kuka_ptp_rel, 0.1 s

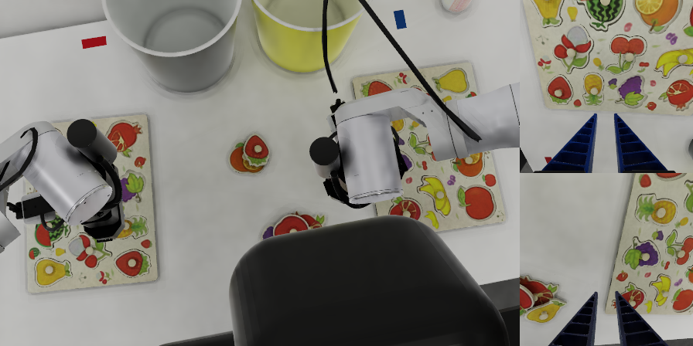R joints -75 -53 91 -117 -65 75 -12, 269 -182 64, 6 -14 -99, 16 -98 14, 25. L joints -46 64 -54 -112 68 78 -55, 311 222 82, 0 0 -100, 100 -2 0, 24. Camera 104 31 1112, 21 -4 -98, -20 -98 0

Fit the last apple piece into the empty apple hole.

R: PTP_REL {A1 -0.06, A2 2.19, A3 -0.39, A4 -0.11, A5 0.18, A6 0.98, A7 3.13}
R: GRIP(25.2)
L: GRIP(25.1)
